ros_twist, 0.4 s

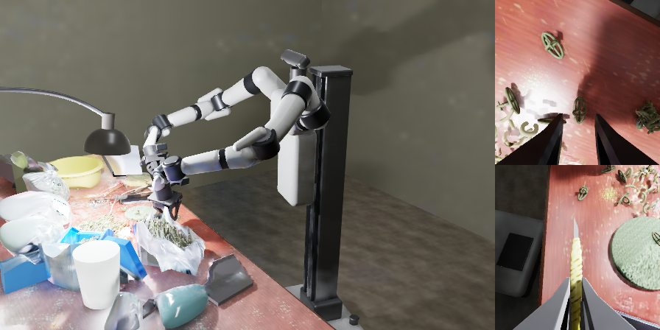R 518 -110 92, -17 67 -73, 97 25 0, 10. L 524 114 41, -22 -18 -96, -63 78 0, 27. Base. Camera 778 1750 824, -29 -89 -34, -95 30 0

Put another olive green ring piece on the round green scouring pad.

right_twist: {linear: {x: 0.000, y: 0.000, z: 0.000}, angular: {x: 0.00, y: 0.00, z: 0.00}}
right_gripper: {position: 0.000}
left_twist: {linear: {x: 0.004, y: -0.007, z: -0.030}, angular: {x: -0.03, y: 0.00, z: 0.00}}
left_gripper: {position: 0.029}
cmd_vel: {linear: {x: 0.000, y: 0.000}, angular: {z: 0.000}}
